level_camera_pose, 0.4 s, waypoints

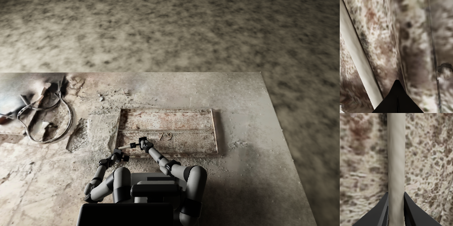R -231 1437 548, -33 90 28, -20 -36 91, 18. L -388 1449 473, 26 81 52, -19 57 -80, 0. Camera 1464, 1 86 51, 100 -1 0
R442859387467590528480464591018 L403862368526581552481557420000

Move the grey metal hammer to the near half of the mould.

R446851388466590528479464591000 L404863367527582550480556420000
